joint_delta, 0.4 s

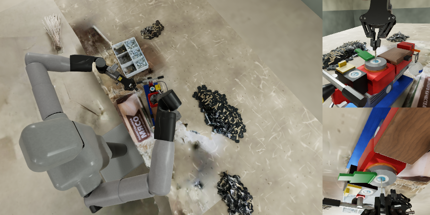R joints 111 19 -105 -68 -125 -36 -69, 473 46 175, -5 47 -88, -99 -10 0, 7. L joints -99 82 129 -104 -74 -20 -39, 416 179 90, 40 -88 -24, -91 -41 0, 0. Camera 336 -203 1046, 15 20 -97, 83 -56 1

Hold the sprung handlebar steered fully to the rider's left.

R496505505490512485520493
